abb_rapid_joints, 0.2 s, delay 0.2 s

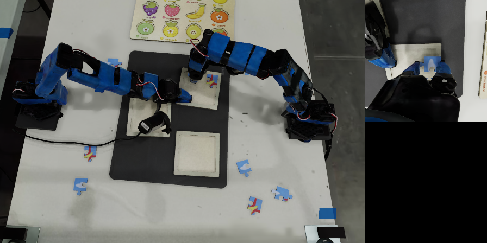R joints 22 46 -45 84 -74, 100 -48 34, 3 8 -100, 99 -11 2, 36. L joints -7 41 8 -20 3, 36 -39 29, 9 -87 -48, -5 48 -88, 2. Camera -266 -31 681, 33 1 -94, 7 -100 2
T_ROB_R: MoveAbsJ [21.9,46.2,-45.2,84.3,-74.3], vmax, fine, tool0;
T_ROB_R: g_MoveTo 36.1;
T_ROB_L: MoveAbsJ [-6.8,41.3,8.4,-19.8,2.9], vmax, fine, tool0;
T_ROB_L: g_MoveTo 1.7;

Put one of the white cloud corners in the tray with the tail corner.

T_ROB_R: MoveAbsJ [19.4,47.9,-46.3,82.0,-75.8], vmax, fine, tool0;
T_ROB_R: g_MoveTo 30.3;
T_ROB_L: MoveAbsJ [-6.7,42.5,10.1,-19.6,2.9], vmax, fine, tool0;
T_ROB_L: g_MoveTo 1.4;
